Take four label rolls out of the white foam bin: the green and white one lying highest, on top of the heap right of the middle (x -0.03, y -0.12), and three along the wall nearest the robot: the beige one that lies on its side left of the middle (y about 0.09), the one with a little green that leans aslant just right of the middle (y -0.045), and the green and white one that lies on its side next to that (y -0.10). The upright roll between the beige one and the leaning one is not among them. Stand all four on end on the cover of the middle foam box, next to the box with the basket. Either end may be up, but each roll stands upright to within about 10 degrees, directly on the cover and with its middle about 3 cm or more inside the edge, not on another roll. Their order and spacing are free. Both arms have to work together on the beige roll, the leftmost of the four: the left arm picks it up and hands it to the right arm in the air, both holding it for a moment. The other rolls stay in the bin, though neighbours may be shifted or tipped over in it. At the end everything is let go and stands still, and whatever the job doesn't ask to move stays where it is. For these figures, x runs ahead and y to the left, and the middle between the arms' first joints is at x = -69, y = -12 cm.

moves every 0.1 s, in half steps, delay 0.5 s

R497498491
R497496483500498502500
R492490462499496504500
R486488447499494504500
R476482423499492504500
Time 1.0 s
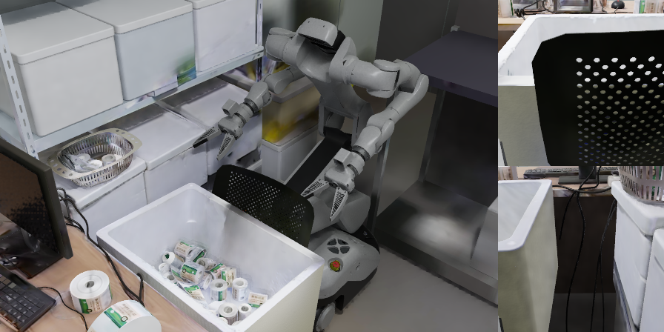C535 R458778671439538431425501566119e582726775 L552778585437534431426501568118e666724701

R468478408499490506500
R457470390499488508500
R450470383499488508500
R444470380501488506500
R440472379503490507500
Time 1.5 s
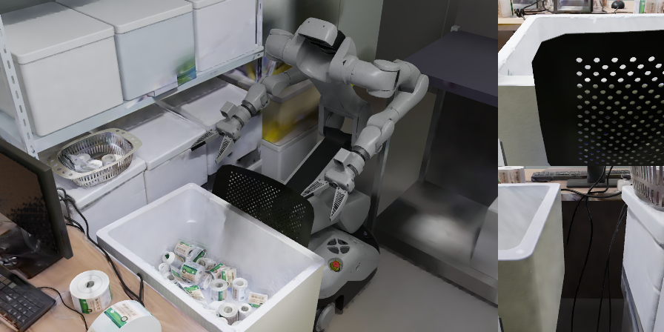C535 R456777660441538428423500563119e574738771 L552778585437534431426501568118e666724701

R440472377503490507500
R438476379505490507500
R442482380507488507462
R446486378509486509461
R457494376513486510482
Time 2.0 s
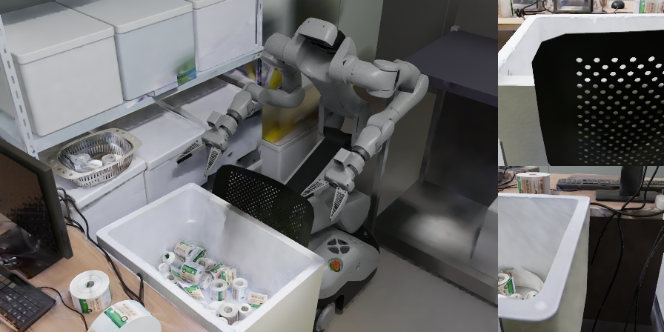C535 R446773635447537423417497556119e551764755 L552778585437534431426501568118e666724701

R463500377515486510500
R478506379518484513500
R492512383520482515500
R506518396524480518500
R512522409525478520500
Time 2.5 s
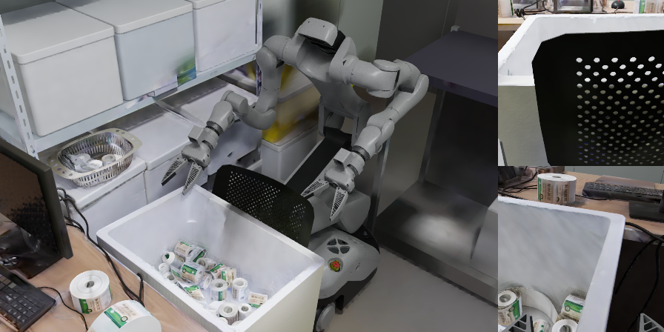C535 R434773601455541420411488544078e518773726 L552778585437534431426501568118e666724701

R517526428527476518500
R517526442527476518500
R515524458527476518500
R513524470529474519500
R509522479529474519500
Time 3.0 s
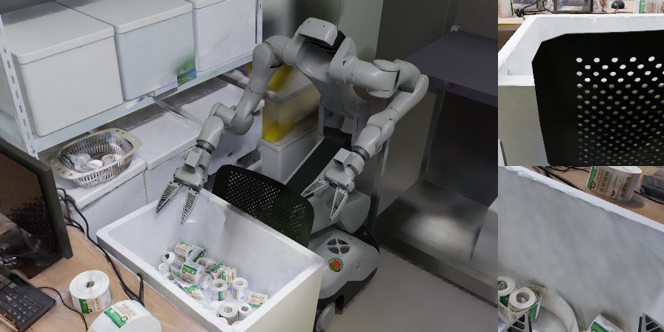C535 R437779574464551422407472525079e499767708 L552778585437534431426501568118e666724701

R506516485528476517500
R506514491528474515500
R507514493528474515500
R507510497528474515500
R509510497528472515500
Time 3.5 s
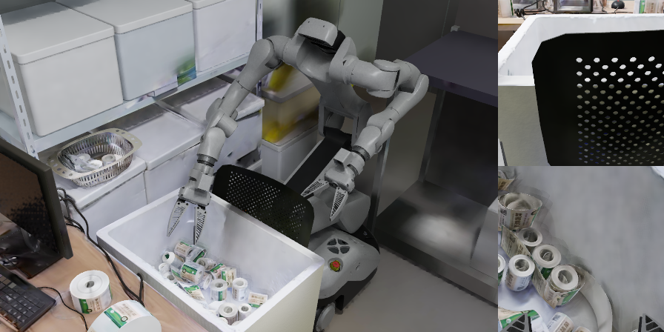C535 R447790562475566430410457491079e482756698 L552778585437534431426501568118e666724701

R506506499526472514500
R506506499526472514500
R506508503526472512500
R508508503526472512500
R507508505526474512500
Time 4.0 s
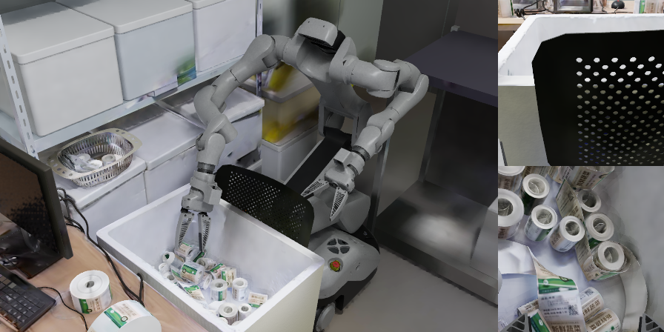C535 R453801563483584448424455453079e471739688 L552778585437534431426501568118e666724701

R509508506525476510500
R506504503519480509500
R504504503513484506500
R504502503510488504500
R502502502508492503500e502480488
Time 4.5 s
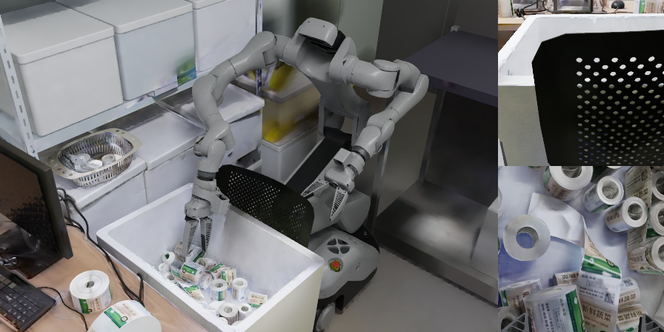C535 R456807567485593466441464428079e468727680 L552778585437534431426501568118e666724701

Re499484492
R499492494
R501496496
hold
hold
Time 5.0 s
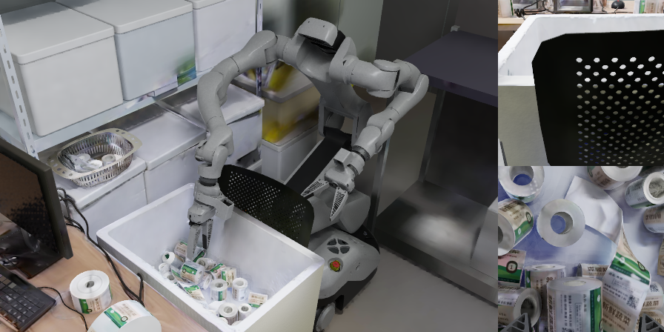C535 R458810570484596478453473416079e471721674 L552778585437534431426501568118e666724701

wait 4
R500508500
R498514500
R500534500
R500548500502500498500
R500562500
R499568496503502496500
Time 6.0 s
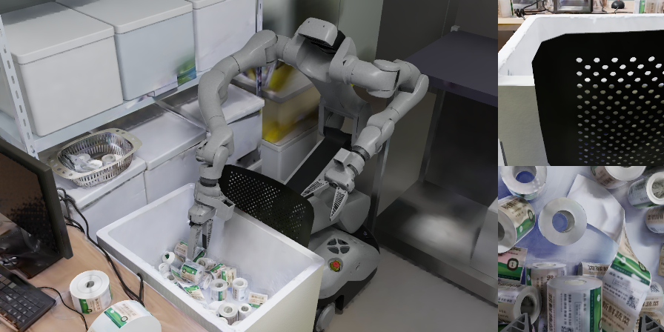C535 R458809569484596478455473415079e472720672 L552778585437534431426501568118e666724701

R499564496
R501556496
R503542496
R502532498
R502522498
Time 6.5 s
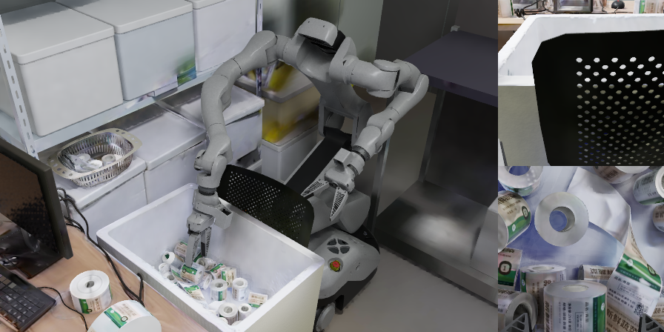C535 R456820568484596479454474415079e477724671 L552778585437534431426501568118e666724701

R502516498
R502508500502498500495
R502504502502498500495
R499504504500500500490
R497504504500500502490
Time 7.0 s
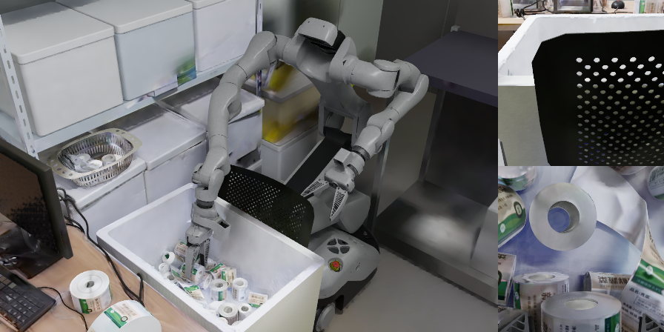C535 R455829566485597479453475415079e485729668 L552778585437534431426501568118e666724701

R495504503502500502490
R495504503502500500490
R499502504500500500490
R499502504500500500490
R497502504502500500495
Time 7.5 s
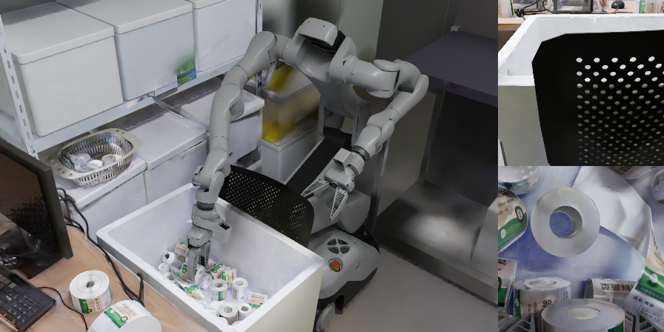C535 R456830566486597479454475415068e486729667 L552778585437534431426501568118e666724701

R499502504502500500495
R504502503500500500495
R500502502500500500505
R495502503
R498502502
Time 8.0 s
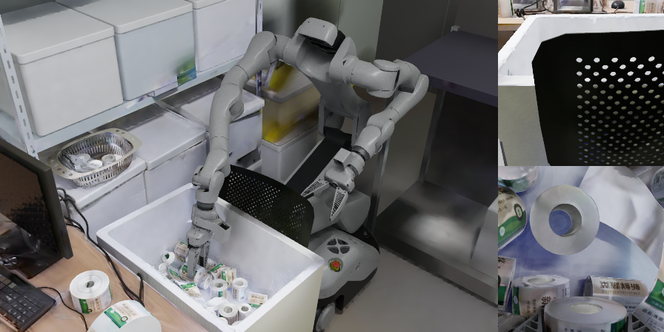C535 R455830566486597480454475415059e486729667 L552778585437534431426501568118e666724701

hold
hold
hold
hold
R502494502
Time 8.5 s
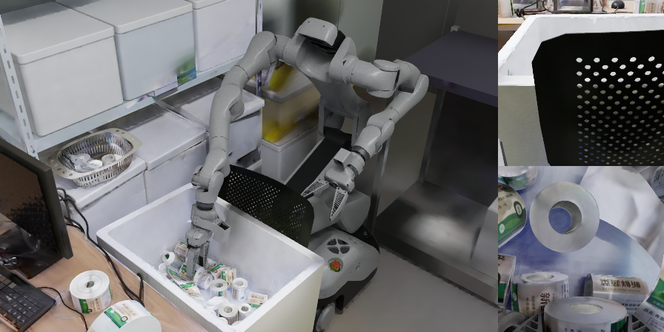C535 R455830566486597480454475415059e486729667 L552778585437534431426501568118e666724701

R502484502
R498458502498504500500
R492436499494506501500
R485420494488512498500
R481416491484516498500
R472416485476522496500
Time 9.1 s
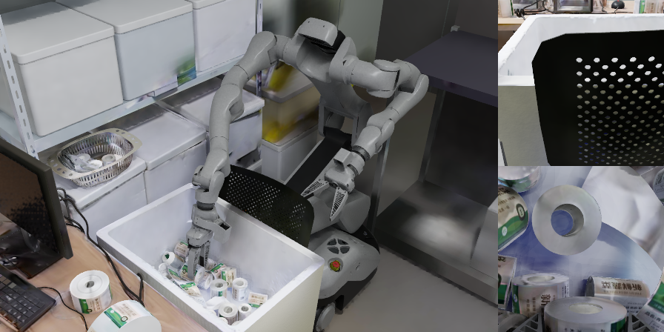C535 R457830566486597480455476414059e484728668 L552778585437534431426501568118e666724701

R468420483470526495500
R463434490471530493500
R468450495471530491500
R468460495471530493500
R472468500471530493500
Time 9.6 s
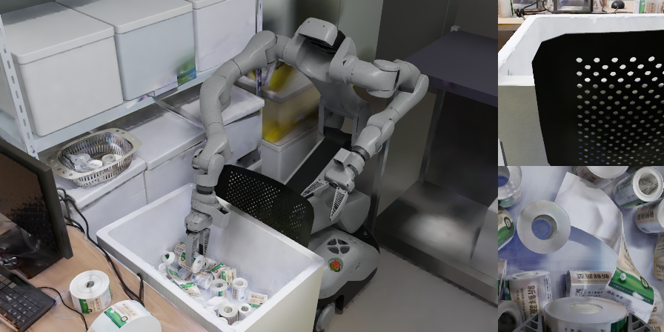C535 R455811563486594469446466423059e473725674 L552778585437534431426501568118e666724701

R475474504471528491500
R475480506471528491500
R474484510471528491500e535574536 L503492496500502502500
R480486513473528490500 L507484493499504504500
R477486519473528492500 L512462486496508510500e513482494
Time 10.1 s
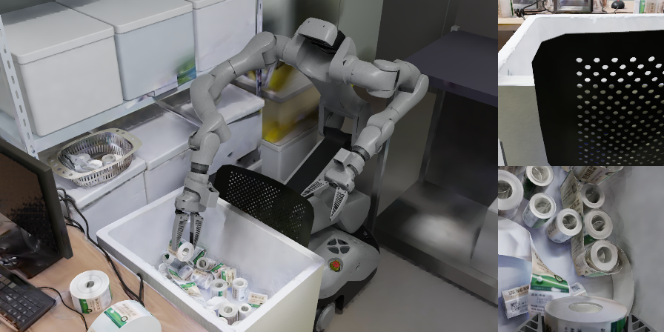C535 R447794558480584449429452449059e467729683 L552778585437534431426501568118e666724701

R479480519471526491500 L515446482496510514500e517478493
R477480529471526491500 L510430473496516515500
R478478537471528491500 L506420464497520518500
R478476549471528491500 L476414448499524518500
R479474559469526491500 L449414437504528515500
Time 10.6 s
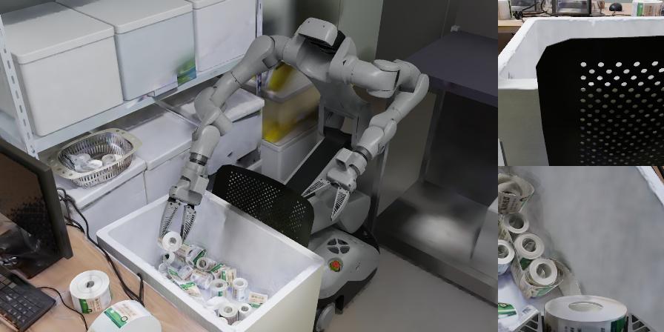C535 R438783557470568433416447485059e474745692 L554776583434532432428500569118e666723701

R480472574469526493500 L413434436508530503500e525590301
R483472584471526493500 L388458438511528494500e508574254
R491476598473526494500 L379486445513526484460
R493474608474526496500 L381502447512522476460
R502482618476524496500 L392516453513518470473
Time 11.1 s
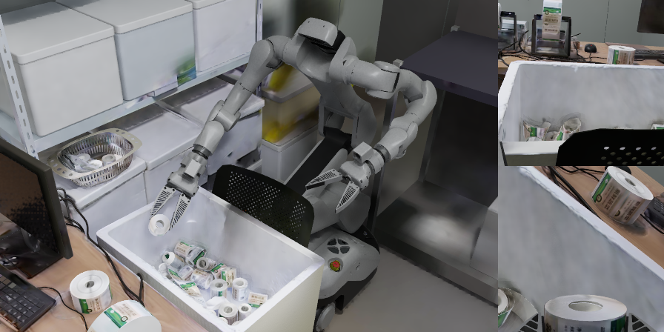C535 R428771567454547425414455524059e491762702 L553754572419521446443489581118e670728682

R505486624478524499500 L405520451511514467500
R512494627480524499500 L419522451511510467500
R516496628482526499500 L431522453509506469500e432348356
R516500630484526499500 L440520454507504471500e425352385
R514500630484526501500 L447518449507500471500
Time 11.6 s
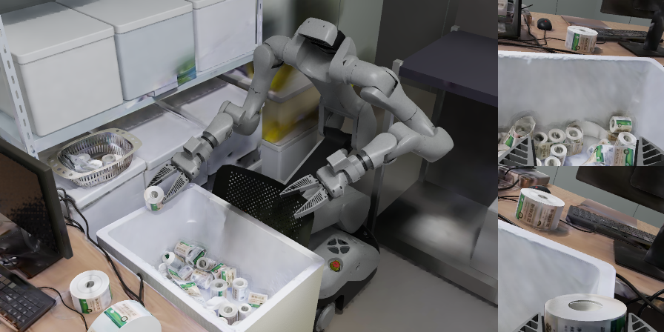C535 R424762593438530428422468554059e512772719 L524755561414541469459481589074e665734629

R510502631484528501500 L442510455508498473500
R506504630486528502500 L435516463511496471500e357484415
R492502630487532504500 L422526482515496470500e342484423
R478500626487534504500 L418526491515494470500e336472438
R458500615485534504500 L423524498514488474500
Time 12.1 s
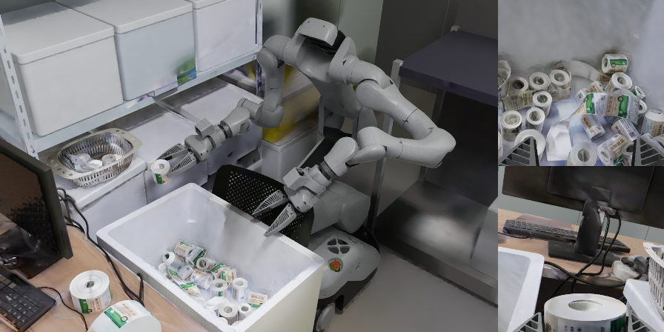C535 R426758625422517440437478575059e537772739 L508771557428568484460479589071e643713591

R441498606485536506500 L432542510516484474500
R430504586487534504500e512508447 L439558525518480473500
R422510569490530502500e494518432 L444562534518478473500e370450504
R425514549491524503500 L450558533516472476500
R434522532491518503500 L451550531513468480500
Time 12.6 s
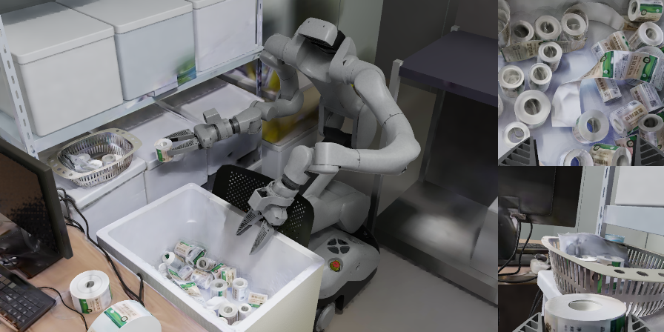C535 R422757657408507463462488592059e555765751 L495786556453588493448479583071e610707577

R452526519493510503500 L458552536511470481500
R468524511496506501500 L462546537509472483500
R483514505 L471538532506476487500
R491504503 L476530527506480491500
R496500501 L485520520503486494500
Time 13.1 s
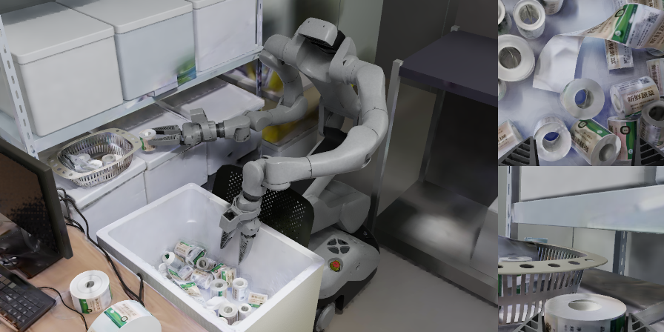C535 R405761673401503484484494599059e556766742 L486805565477597501428482567071e581701577

R496498501 L490512511501492496500
R498496502500500500525 L493502505
R498496502500500500525
R498498502500500500515
hold
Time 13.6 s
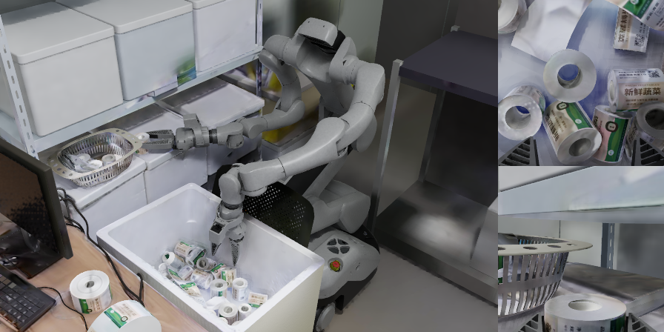C535 R400765675401502488488496599059e553768738 L480817574489599505414488549071e561699586

hold
hold
hold
hold
hold
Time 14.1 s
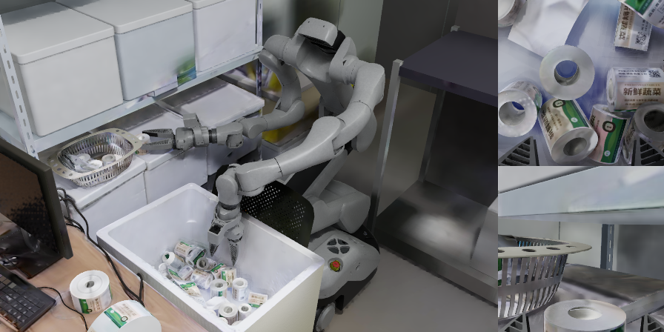C535 R399765676401501488488496599082e553768738 L479818574490599505412489547071e558699588

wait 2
R508500499 L500504500500498498500
R516498501498496500500 L500506500
R537498496500492500500 L498510500498494498500
R554496492502488502500 L499516504497492495500
R572492483503484505500 L499522504495490495500
R585490477507480505500 L495524505495490495500
R597488465511476506495 L497532506497492495500
R604484456513474508495 L499540504498494498500
R605482450513472510500 L503546505e494532511
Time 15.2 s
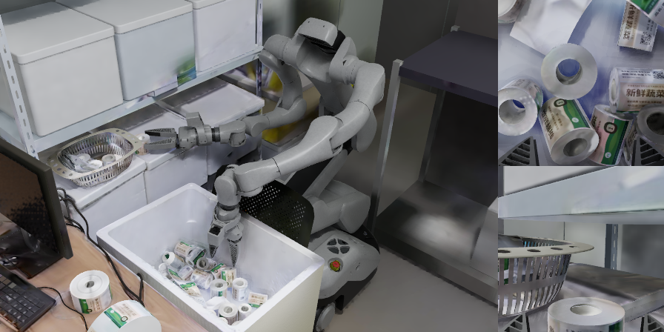C535 R405764675401501483483496599082e556765744 L480821575493600504410492543071e556699590

R604484445515470510500 L506546501
R604484443515470510500 L511542506
R604482441513470510500 L510534504
R596482446511472508500 L509526497
R584484453509474507500 L511524496
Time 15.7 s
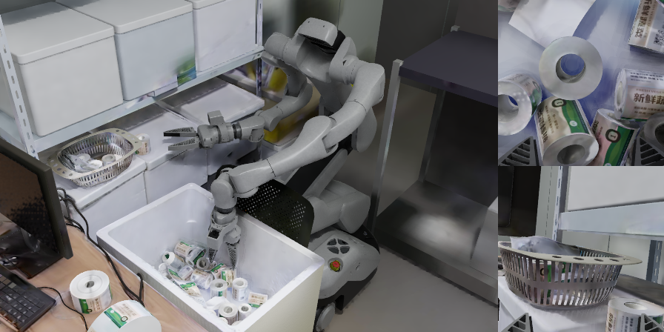C535 R428760664407497463464486592077e563756761 L478828575495600500407495538071e552702594

R568488464507480507500 L510520498e502514500
R559490471505482505500 L510516498e504512499
R542492480502488502500 L512516500
R530494487502492502500 L509512497
R517496493 L506508499498500500495
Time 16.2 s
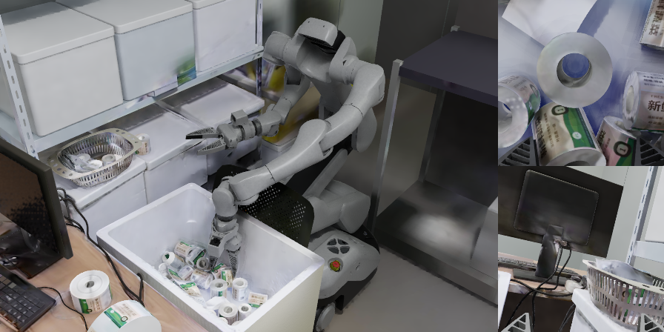C535 R452755650420495441444473578077e563748774 L479835576495600501407495537071e549707597

R509496497 L506506499498500500495e507504493
R506498499 L507506495500500498490e500502502
R504498499 L501498494500500500490
R504500499 L515516510503500496490e502504500
R504500499 L510510502500500498490e495498503
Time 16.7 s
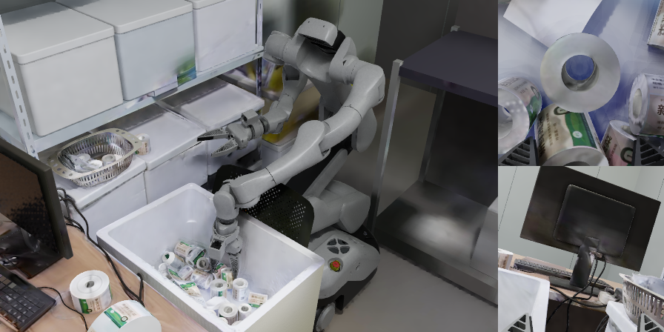C535 R461754646425495434438470572077e562745779 L479836575495600501407495537070e549709598

R504498499 L502502502500500500490
R504498499 L498500502500502502490
R504500499 L498500500502500502495
R504500499 L498500500502500500495e493496505
R504498499 L500500502500500500495
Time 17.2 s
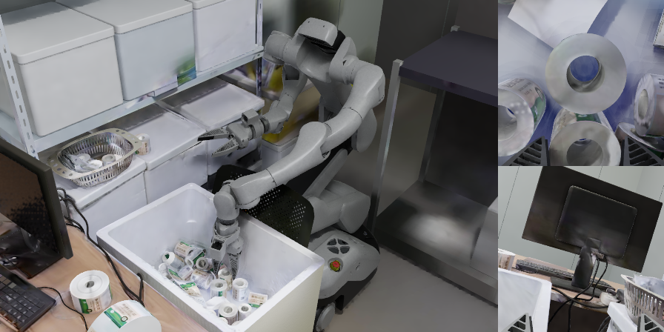C535 R461754645426495433437470572077e562745779 L481837575496600500407496537054e550710597

R504498499 L505506507500500500505e500498498
R504500499 L503506505e495496503
R500500500 L500500500500500500500
L500500500
L501502504
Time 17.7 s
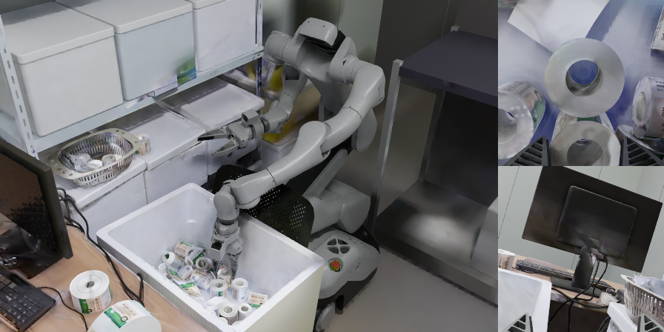C535 R461754645426495433437470572077e562745779 L480836574495600500407496537053e550709597

hold
hold
hold
hold
L498492500
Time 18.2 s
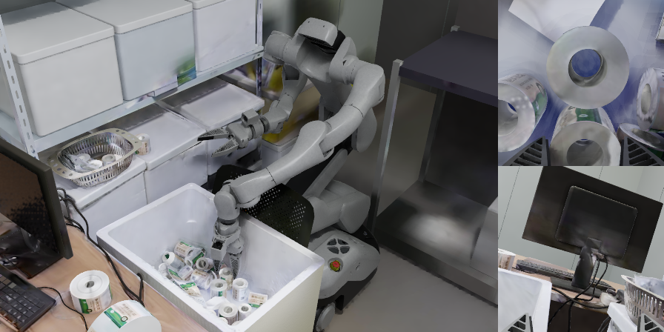C535 R461754645426495433437470572077e562745779 L481838576496600500407496537053e550708597

L496482497
L491456494502502502500
L486436496502506502500
L474420498501512508500
L465414505500518512500e525458471
L459416506500528514500
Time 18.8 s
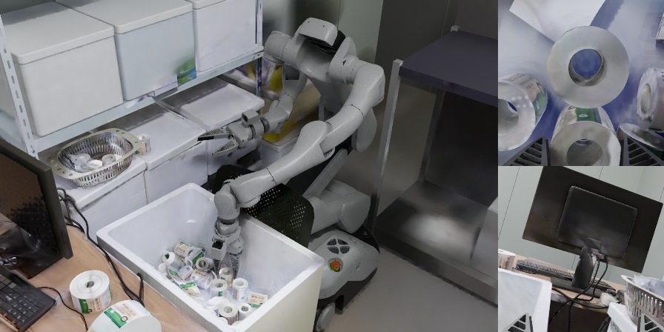C535 R461754645426495433437470572077e562745779 L481836575496600500407497537053e551706595

L454422507498534516500
L448428512497538518500
L447434518499540518500
L450438521497540518500
L454440525498540516500
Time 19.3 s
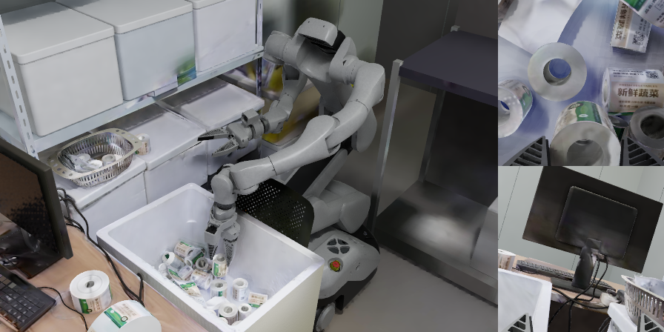C535 R461754645426495433437470572077e562745779 L476820577491600502412491547053e554699591

L457440530496542515500
L460440534496542514500
L466436539494542511500
L469432542492542511500
L474428547491542509500
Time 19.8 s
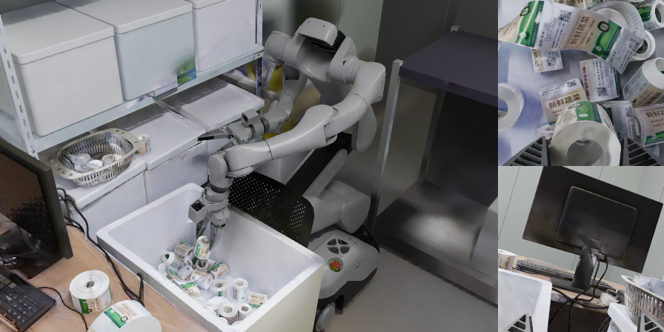C535 R461754645426495433437470572077e562745779 L463802582475597506438479576053e552688593

L480426551491540507500
R500498500500500498500 L485426556489540506500
R500498502503498496500 L491424557485542506500
R499496504505496495500 L497424560483542503500e506428527
R499496504507494493500 L499424561483540503500e502424537
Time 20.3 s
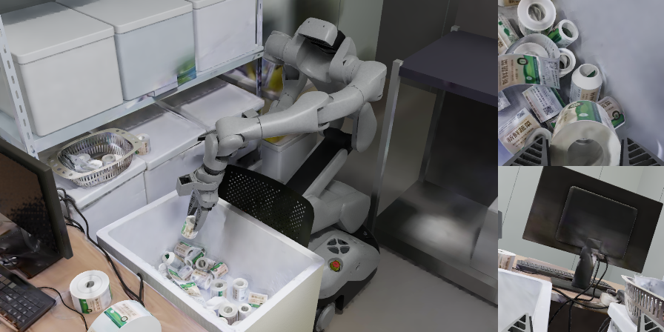C535 R461754645426495433437470572077e562745780 L455789590469594511469479593053e549679597

R499496504507494491500 L494420562479538505500
R501496506507494491500 L495424568479538505500
R501496506507494491500 L500432575479540503500
R501496506507494491500 L506438576479538503500
R499498504505496493500 L507448574479534503500e510436554
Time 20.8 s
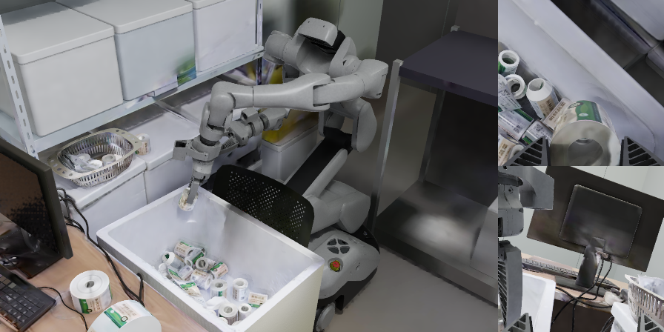C535 R461752645428499431434470569077e562743781 L454770606470595512510491599053e550664603

R499500504505498495500 L508456566479532503500e511438560
L499460557483526505500
Re513496494 L499472546487520504500
Re515496492 L499482530491514503500
L499488520493510503500e507474533
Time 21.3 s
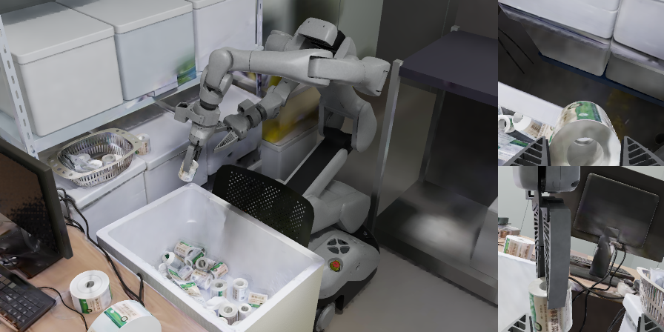C535 R461751646432507427429470564077e562740784 L455756623470595506539507592053e552651611

L497492508496506501500e506478527
L495490505
L496494499
L494494497
L494496497
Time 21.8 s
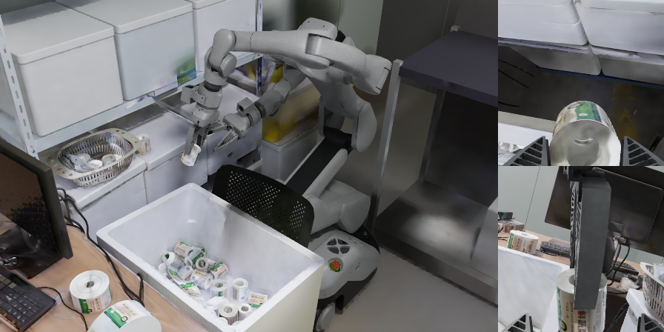C535 R461751647432510427428470563077e564739784 L456750634468595501554517582053e553642620

L494496497
L497496495
L497496495
L494496497
L496496497
L496496497
L496496497
L496496497
L496496497
L496496497
L496496497
L496496497
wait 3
R495502493
